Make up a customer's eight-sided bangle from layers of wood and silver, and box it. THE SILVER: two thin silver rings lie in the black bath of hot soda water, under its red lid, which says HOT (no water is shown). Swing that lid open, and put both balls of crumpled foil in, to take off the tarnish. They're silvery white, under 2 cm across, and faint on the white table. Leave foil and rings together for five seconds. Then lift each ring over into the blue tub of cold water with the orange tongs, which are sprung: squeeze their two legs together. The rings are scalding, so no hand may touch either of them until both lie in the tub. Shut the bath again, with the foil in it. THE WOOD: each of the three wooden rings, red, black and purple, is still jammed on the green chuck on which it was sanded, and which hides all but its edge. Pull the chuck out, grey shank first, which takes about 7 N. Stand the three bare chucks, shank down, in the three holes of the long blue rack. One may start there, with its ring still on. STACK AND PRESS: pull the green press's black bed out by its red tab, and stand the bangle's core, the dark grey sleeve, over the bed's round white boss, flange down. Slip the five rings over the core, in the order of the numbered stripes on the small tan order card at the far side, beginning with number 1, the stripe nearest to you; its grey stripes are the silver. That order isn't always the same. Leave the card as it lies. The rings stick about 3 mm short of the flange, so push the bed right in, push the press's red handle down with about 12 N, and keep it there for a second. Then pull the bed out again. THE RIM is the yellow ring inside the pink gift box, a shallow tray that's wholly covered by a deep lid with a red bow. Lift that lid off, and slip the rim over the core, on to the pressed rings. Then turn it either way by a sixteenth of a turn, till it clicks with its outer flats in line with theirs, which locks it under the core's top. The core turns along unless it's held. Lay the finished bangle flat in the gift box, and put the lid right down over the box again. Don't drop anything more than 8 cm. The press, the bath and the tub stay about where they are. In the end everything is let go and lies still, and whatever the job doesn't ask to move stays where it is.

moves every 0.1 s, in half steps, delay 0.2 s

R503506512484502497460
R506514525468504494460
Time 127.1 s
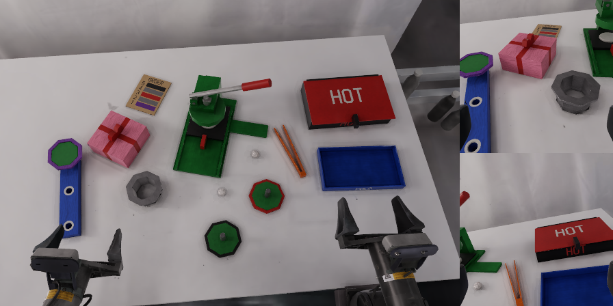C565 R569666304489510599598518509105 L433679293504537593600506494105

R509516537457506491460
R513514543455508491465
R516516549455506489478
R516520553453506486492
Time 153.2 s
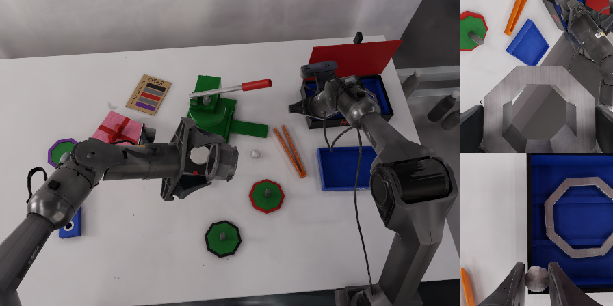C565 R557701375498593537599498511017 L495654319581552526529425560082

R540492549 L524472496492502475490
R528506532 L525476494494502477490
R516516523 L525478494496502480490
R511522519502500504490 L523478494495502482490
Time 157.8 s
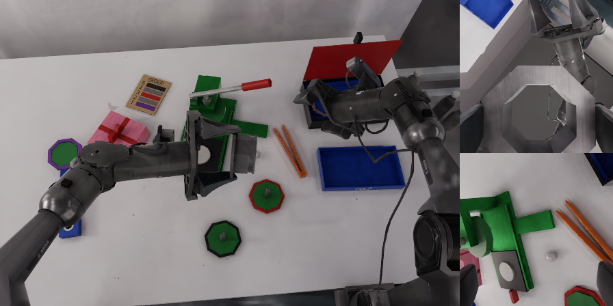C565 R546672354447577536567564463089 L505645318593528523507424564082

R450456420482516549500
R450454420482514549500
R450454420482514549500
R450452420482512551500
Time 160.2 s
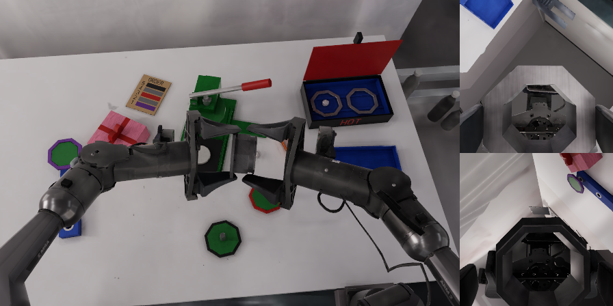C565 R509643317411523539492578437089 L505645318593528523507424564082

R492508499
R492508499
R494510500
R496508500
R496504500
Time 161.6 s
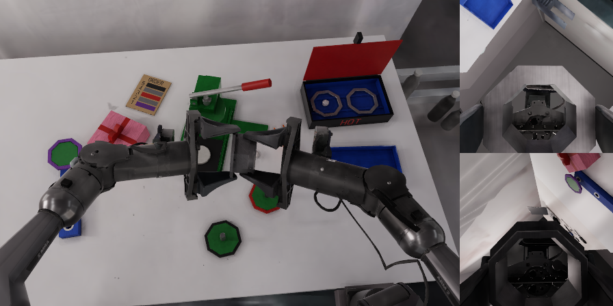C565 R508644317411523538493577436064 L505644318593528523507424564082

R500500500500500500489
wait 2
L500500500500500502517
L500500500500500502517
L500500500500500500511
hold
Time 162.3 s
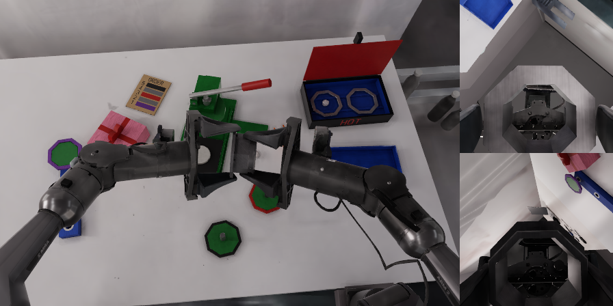C565 R508644317411523538493577436064 L505644318593528523507424564091

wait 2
L471506508504500506500
L443512516509498511500
L422516518511498513500
L422526522522500524500
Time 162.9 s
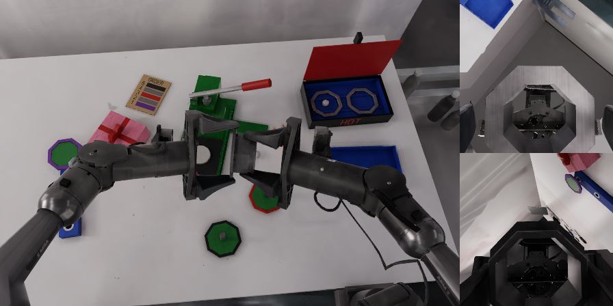C565 R508644317411523538493577436064 L503645319593528523507424564097

L430536525528502532500
R506514506503494486490 L436542529533502539460
R513528513506486474490 L437542533535504541460
R501538518511480465490 L439544538533504541460
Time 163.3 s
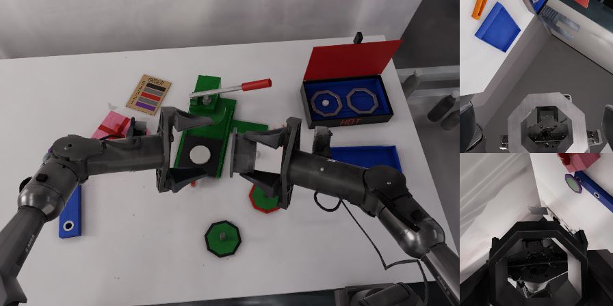C565 R508644317411524538494577436064 L491649323589537527516419556090

R488542521515476461490 L437548543533504543474
R478542524517476459490 L436552545531506544487
R474542524519474459490 L434552547531508544500
R474542524521474461490 L432552547529510546500
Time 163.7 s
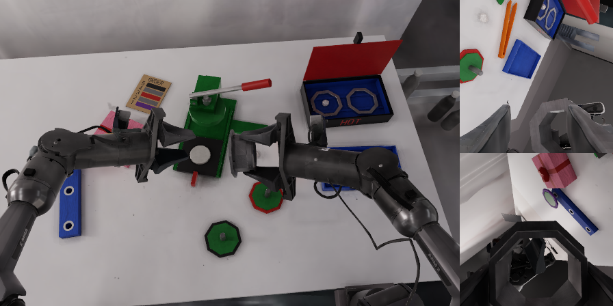C565 R508651321413539531515579441064 L481655328581549531535416541040

R476542526521474461490 L432552547527510546500
R478542528523474462490 L432552547527512546500
R478540530525474462490 L430550547525514546500
R478540530527476464490 L430550547525516546500
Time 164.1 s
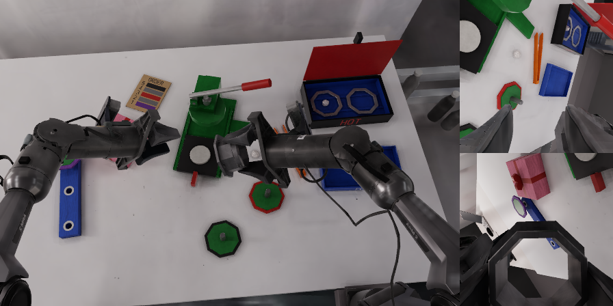C565 R503659324419555521541578453064 L472662334571562533557422525038

R476540530529474464490 L430550545523518546500
R478538532531474464490 L430550545521520546500
R477538536533474464490 L430548545521520546500
R477536536533476466490 L430548545519522546500
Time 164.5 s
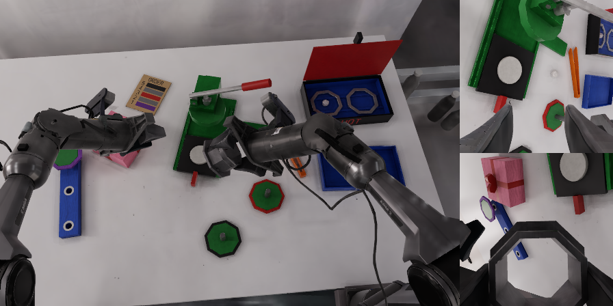C565 R499667328429568515563572470064 L462670340559573534575435510038

R477536538532476468490 L430546547519524546500
R477534538534474468490 L430546547517526543500
R477532540534474468490 L430546545517526543500
R477532540536474469490 L430546545515528543500
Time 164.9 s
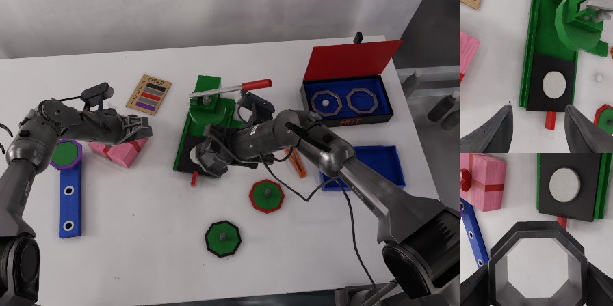C565 R495675332441579515579561491064 L453677346546582534588453493038

R475530542536472471490 L430544545515528543500
R475530542536472471490 L430544545513528543500
R473530542536472473490 L433542543513530543500
R473528542536472473490 L433542543511530543500
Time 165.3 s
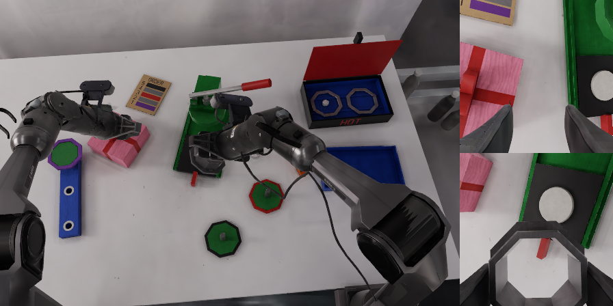C565 R491683336453586518588545513064 L443685352533588533593474476038

R473528544538470473490 L431542543511532543500
R471526544538470473490 L449528532508522531500
R471524544536470475490 L468514520507512519500
R477510534529480484490 L483502513505504508500
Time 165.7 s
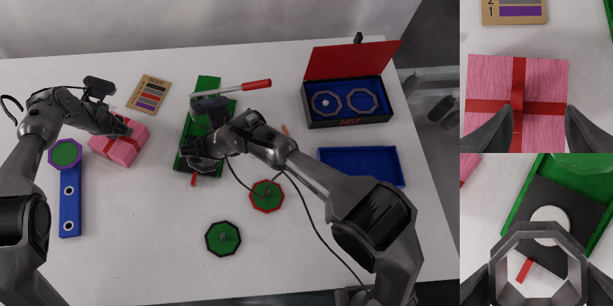C565 R487691341465590524590526534064 L434692357520593532591494459038

R484508529523486492490 L487500511506500504500
R486506525518490495490 L489500511
R484508523516490497490 L489500509
R484506521516492497490 L491500507
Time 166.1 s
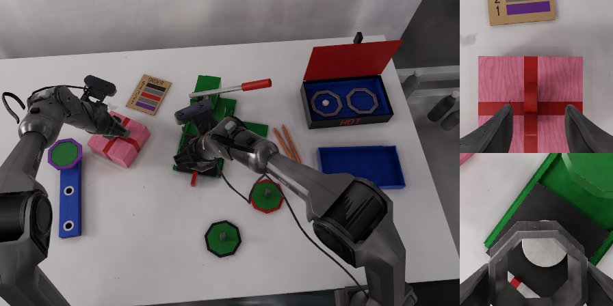C565 R485696343471591530588512546064 L432693358518593531590498456038

R485500519514492499490 L494502504
R485498517514492501490 L496502502
R487496517514494501490
R487496519514494501490
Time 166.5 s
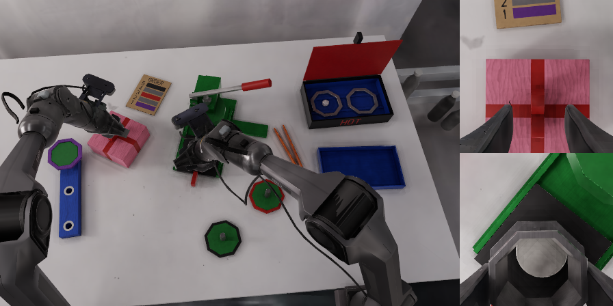C565 R484701345474591532586507551064 L431693359516593534590500456038

R489498517512494501490
R489494513510496501490
R489488511510498503490
R491484513510498505490
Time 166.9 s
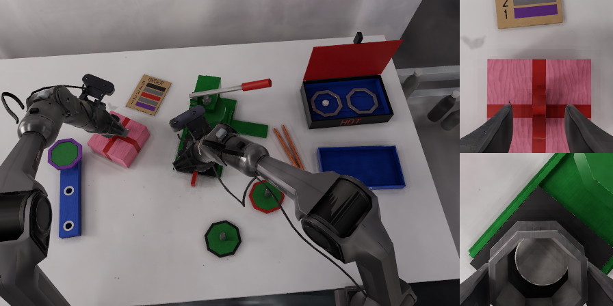C565 R483703346475591534585504553064 L431693360516593534590500456038

R491482511508498505490
R491482511508498505490
R491482509508498505490
R491484509508500505490
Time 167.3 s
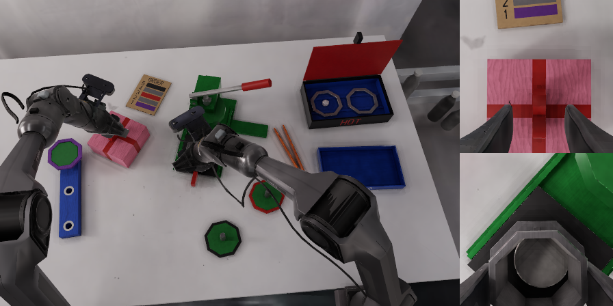C565 R483703346475590535585503553064 L431693360516593534590500456038

R493486508506500504490
R498488506
R498490502
R498492500
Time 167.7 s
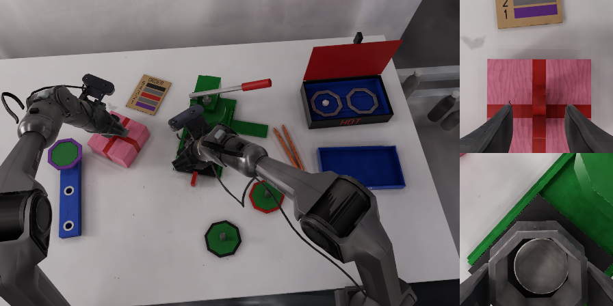C565 R482702347474589537584503554064 L431693360516593534590500456038

R498494500
hold
hold
hold
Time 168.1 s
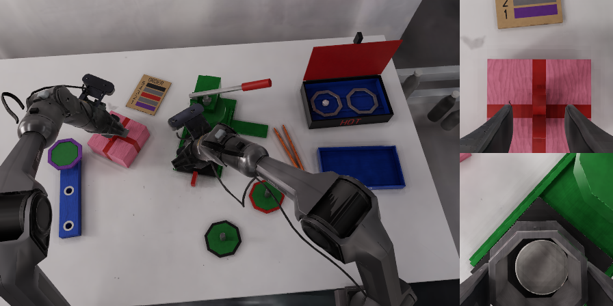C565 R482702347473589537584503554064 L431693360516593534590500456038

L500524498
L500550498
L500558498
L504552498
L506528498
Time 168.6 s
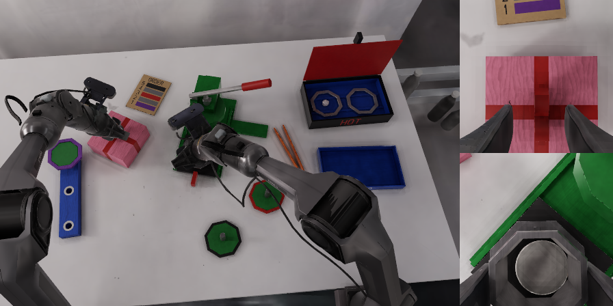C565 R482701348473589537584503554064 L430697359515593534589502455038

L506510500
L506502500
L506500498
L506500498
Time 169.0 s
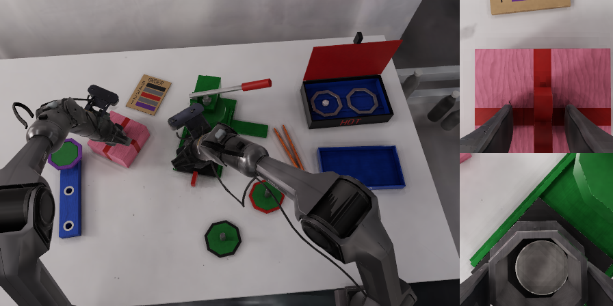C565 R482701348473589537584503554064 L430702359515593534589502455038

L506500498
L506500498498500498468
L504500500498500498468
L502500498498500498482
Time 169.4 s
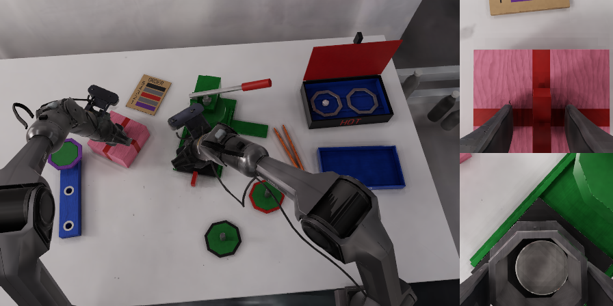C565 R482701348473589537584503554064 L430702359516593534590501456031

L502500500498500500495
L502500500498500500495
L502500500498500500495
hold
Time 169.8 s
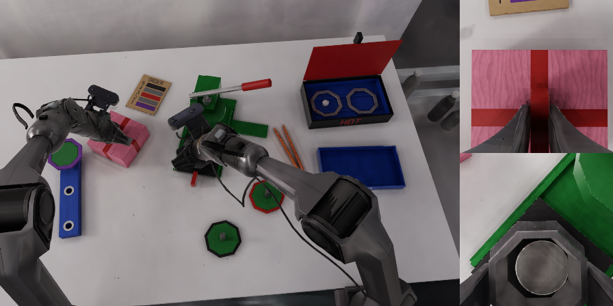C565 R482701348473589537584503554064 L430702359516593534590501456012

hold
hold
hold
R504502502 L498482502
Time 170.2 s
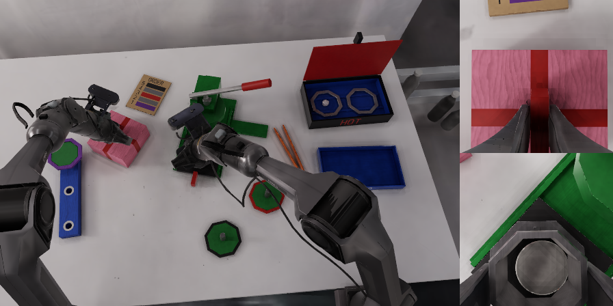C565 R482701348473589537584503554064 L431702359516593533590500456012

R506502504 L498466504
R504506502498498498490 L500442504
R504508502 L502422502
R506510502 L508434473
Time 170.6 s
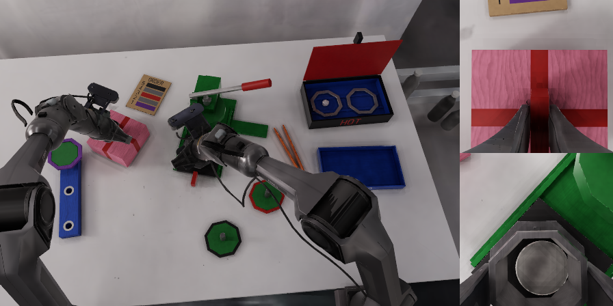C565 R482701348473589538584503554064 L431701359516594531590499456012

R508516501 L514452443504498500490
R508520501496500496490 L518474423502498500490
R508520501 L514486443
R508522499496502496490 L516490445
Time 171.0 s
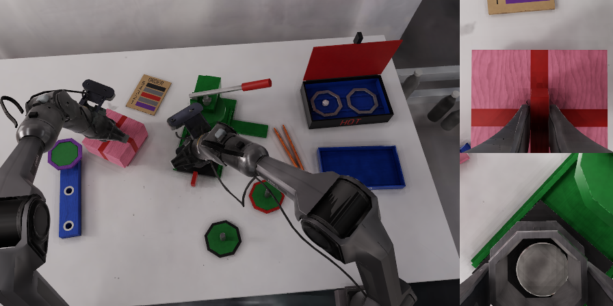C565 R482701348473588538584503555064 L432693353517594530590498456012

R508526499494502496490 L517492439506500500490
R508530499494502496490 L519494427
R508528499494500496490 L516492449506498500490
R508526499494500494490 L518494449508498501490
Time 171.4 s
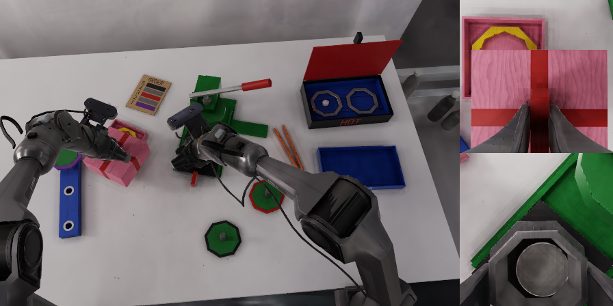C565 R482701348473589538584502555064 L434693341516595528590497457012

R506524500492500493490 L520496441510500501490
R506524500492502493490 L519500435510500501490
R508524499492502493490 L516498449510500501490
R510524497493502491490 L513506467510500499490
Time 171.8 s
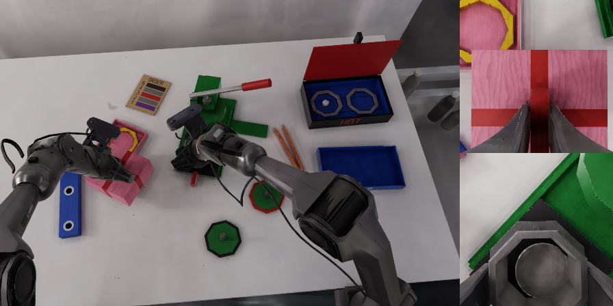C565 R482703348474589537584502555064 L437694330516595528590498456012

R510524497491500491490 L510514479510500499490
R508522497491500491490 L507518484510500499490
R508522497491500491490 L507514488510502501490
R510522497492502493490 L507508492510502501490
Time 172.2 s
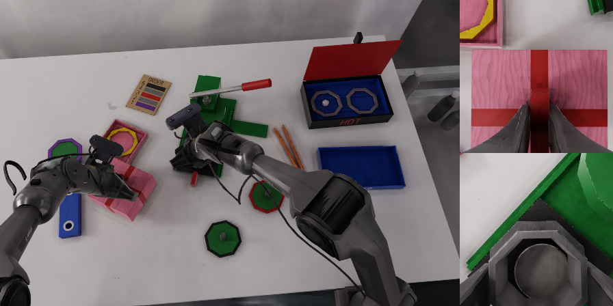C565 R482703348475590536584501554064 L439697323516594529590498457012

R510522497492500493490 L506506496508502501490
R510522497492500493490 L504504496508502501490
R508518499494500494490 L504504496508502501490
R508514499494502496490 L504506494508502501490
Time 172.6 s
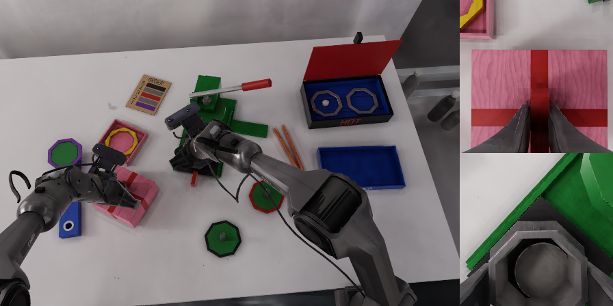C565 R481704348477591534584501554064 L440700320516594529590498456012

R508514499496502496490 L504504496508502501490
R506512500 L504500500508500501490
R506512498
R506512498
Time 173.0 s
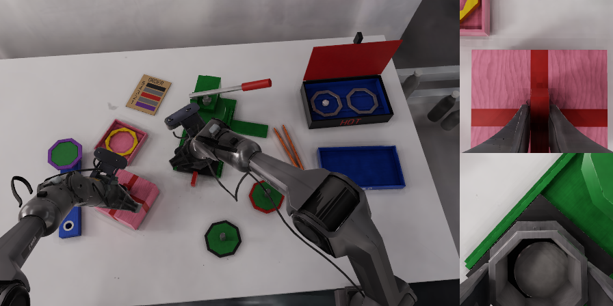C565 R481704348477592533584501554064 L440702319516594531590499456012

R506510498
R506510498
R504510498
R504510498
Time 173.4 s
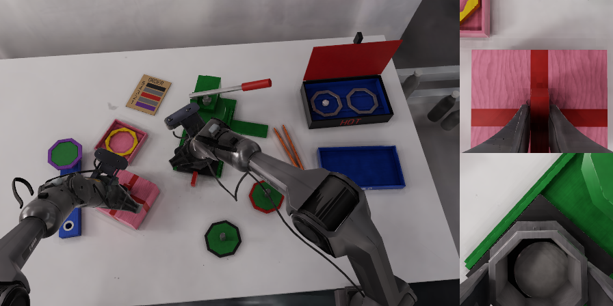C565 R481704348478592533584501554064 L440702319516593532590500456012

R504508498
R504508498
R504508498 L498498502
R504508498
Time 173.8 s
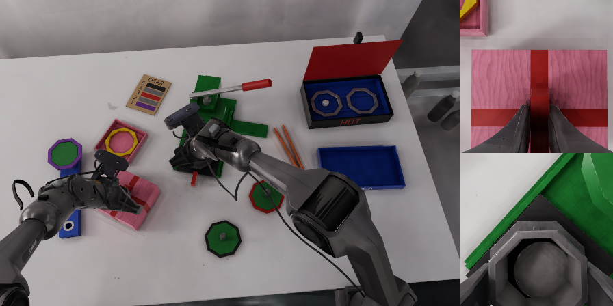C565 R481704348478592533584501554064 L441702319516593532590500456012

R504508500
R504508498
R504508498 L498498502500500500523
R504508498 L498498502500500500523
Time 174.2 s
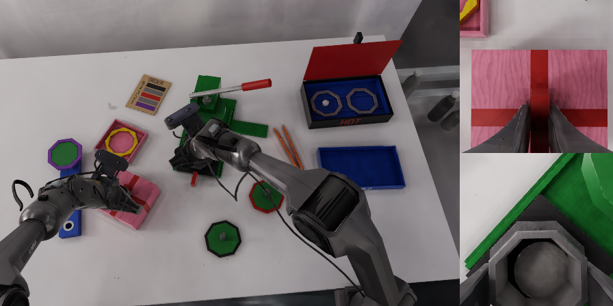C565 R481704348478592533584501554064 L441702319516593533590500456012

R504508498 L500500500500500500516
R504508498
R504508498
R504508498
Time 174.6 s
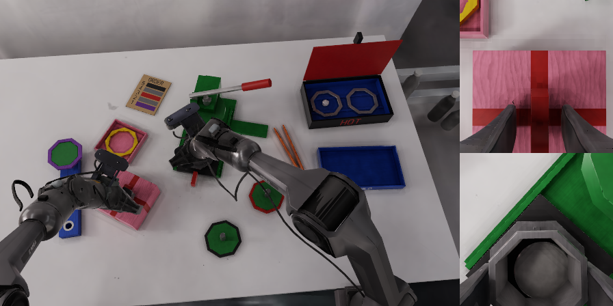C565 R481704348478592533584501554064 L441702319516593533590500456033

R504508498
R504508498
R504508498
R504508498 L498470502
R504506498 L496440504
R504508498 L494420502
R504508498 L471434512494500502500
R504508500 L450452522492500501500
